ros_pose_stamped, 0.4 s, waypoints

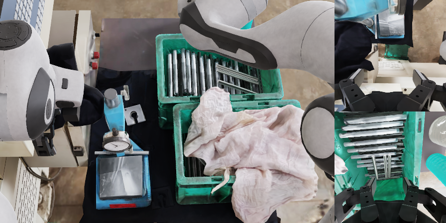R 612 -149 217, 4 -24 -97, 100 -6 6, 49. L 331 236 298, -1 0 -100, -100 0 1, 85. Camera -117 4 1222, 47 0 -88, -1 -100 0
right_pose: {position: {x: 0.6121, y: -0.1489, z: 0.2166}, orientation: {x: 0.725, y: 0.678, z: -0.066, w: 0.101}}
right_gripper: {position: 0.0485}
left_pose: {position: {x: 0.3307, y: 0.2363, z: 0.2976}, orientation: {x: 0.708, y: -0.706, z: -0.002, w: 0.003}}
left_gripper: {position: 0.0849}

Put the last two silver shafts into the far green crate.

right_pose: {position: {x: 0.6114, y: -0.1489, z: 0.2420}, orientation: {x: 0.725, y: 0.679, z: -0.070, w: 0.097}}
right_gripper: {position: 0.0847}
